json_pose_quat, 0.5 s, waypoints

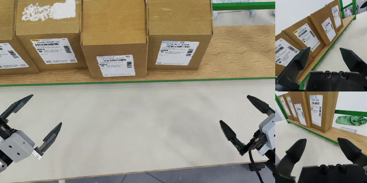R 286 -222 125, 76 64 -15, 64 -77 0, 81. L 268 189 154, 78 -61 -11, -58 -65 -49, 81. Camera 79 -10 912, 30 0 -95, 2 -100 0
{"right": {"position": [0.286, -0.222, 0.125], "rotation": [0.223, -0.713, -0.260, -0.612], "gripper": 0.081}, "left": {"position": [0.268, 0.189, 0.154], "rotation": [0.047, 0.619, -0.416, 0.665], "gripper": 0.081}}

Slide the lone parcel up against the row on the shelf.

{"done": true}
